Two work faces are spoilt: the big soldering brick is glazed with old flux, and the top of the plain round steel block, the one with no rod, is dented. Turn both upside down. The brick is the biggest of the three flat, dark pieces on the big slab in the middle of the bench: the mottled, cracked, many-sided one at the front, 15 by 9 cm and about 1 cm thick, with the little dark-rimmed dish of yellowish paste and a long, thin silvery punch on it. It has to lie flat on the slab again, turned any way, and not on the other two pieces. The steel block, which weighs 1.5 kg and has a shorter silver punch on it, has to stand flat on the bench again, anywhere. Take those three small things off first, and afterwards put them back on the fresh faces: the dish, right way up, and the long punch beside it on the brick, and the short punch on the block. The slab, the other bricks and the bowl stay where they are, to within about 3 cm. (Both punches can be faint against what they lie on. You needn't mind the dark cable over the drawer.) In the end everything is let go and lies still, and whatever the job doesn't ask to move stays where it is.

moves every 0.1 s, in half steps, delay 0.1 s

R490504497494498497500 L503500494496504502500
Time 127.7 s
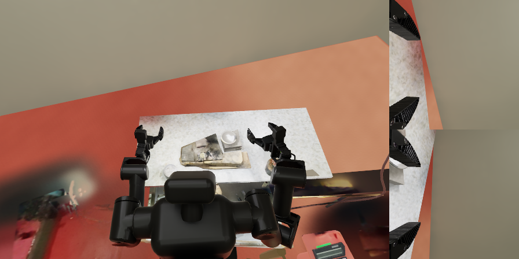C557 R570747418472529591595500530106e577769294 L429777441510525596599502489105e421774297

R481510494489498495500 L506500485495508507500
R460512489481496490492 L511496478493512511500e441488497
R445522483472494485492 L515500472490516513500e431484499
R429518477467488480484 L519500457483524522491
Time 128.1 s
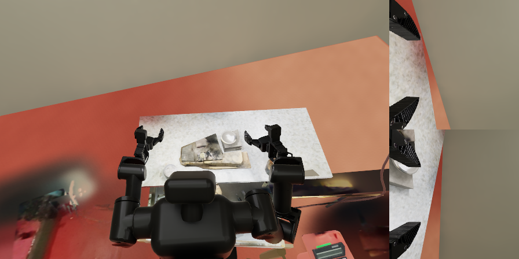C557 R564752415473545585595499531101e582766300 L430777437516532594598508481105e413772297

R448508490478492487488 L516496470488516514491
R447526476461494481492e621390582 L518488469488520516492
R429536465446492474488e648330602 L528498450479530525490
R405546449432488468491e649276630 L527488440478536531493
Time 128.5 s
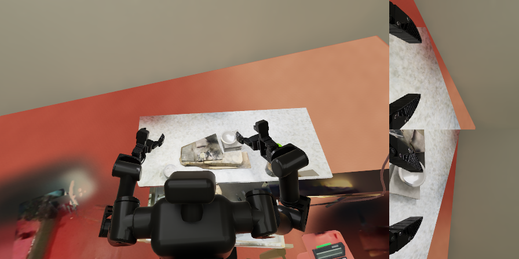C557 R554755416471553579593497536089e591758310 L433778430524545586593516466096e403768299

R401558438418490460484e615262663 L532488437476538531489
R416578426405496451488e562270686 L530490438476536531492
R442596421396504442484e502294693 L530488438478536531489
R463602426395508435488e451320690 L530490438476538531492
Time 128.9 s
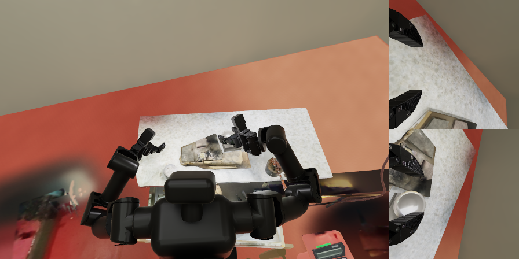C557 R526759410464574557585501553071e599737332 L440778414533568565573526436084e386754310

R472596435399506430485e417332678 L528492438476538533489
R469584445407502431490e386338667 L527490440478538533492
R479564464428500437490e386360635 L528492438476538531489
R492544481447502446494e396386602 L527492438476536533492
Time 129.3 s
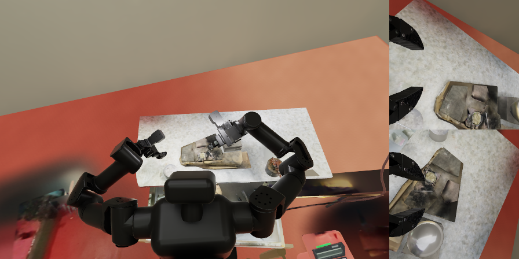C557 R515770400479596520583507555057e592722352 L446778402532584544549525417074e378738323

R500522500471502463495e423416562 L519490443478534535489e493346592
R497510510490500483500 L517486439474538537492e517352591
R499504504495500495500 L513486446476538537489
L517490445478536533492
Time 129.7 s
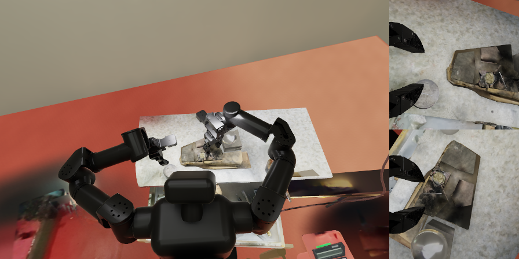C557 R513775398500600500584500554051e578707364 L452777386518597517517514402061e379711341

Re502466502 L514494452481530529491
Re502458502 L511496462485524524494
R507494505 L507498479490514515495
L503498490495508509500e522450513
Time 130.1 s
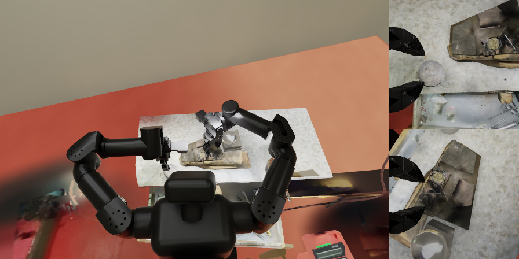C557 R514775398501600500584499554051e577703365 L455776378505600504499504400053e387698351

R498502496 L503498492497506506500e517450508
Re500458500 L501494494497506506500
Re500458500 L501498496499504504500
R507496507
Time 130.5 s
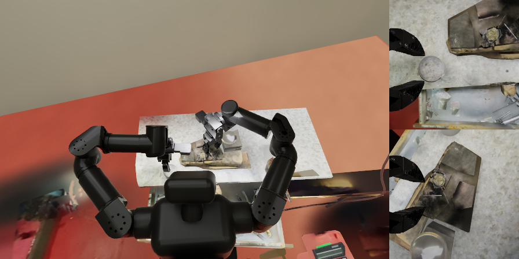C557 R514775398500600500584500554051e577701365 L456776376500600500494500400051e391691353

hold
R496502499
R498500498
hold
